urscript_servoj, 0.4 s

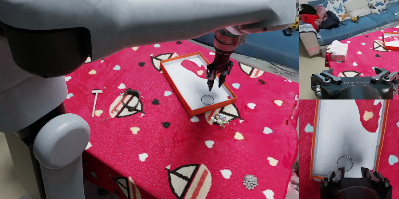R joints 18 65 -93 61 48 -41 -44, 558 -210 63, -1 1 -100, 94 -34 -1, 40. L joints 129 -72 -75 -136 -27 31 30, 302 355 241, 79 -18 -58, -25 -97 -4, 102. Camera -142 -528 780, 50 46 -73, 67 -74 0
servoj([0.3058, 1.1292, -1.6188, 1.0679, 0.8336, -0.7218, -0.7682]) # right
rq_move(155) # right
servoj([2.2489, -1.2487, -1.3099, -2.3765, -0.4719, 0.5332, 0.5250]) # left
rq_move(0) # left

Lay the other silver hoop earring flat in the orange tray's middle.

servoj([0.3480, 1.1282, -1.6606, 1.0983, 0.8687, -0.7162, -0.7520]) # right
rq_move(100) # right
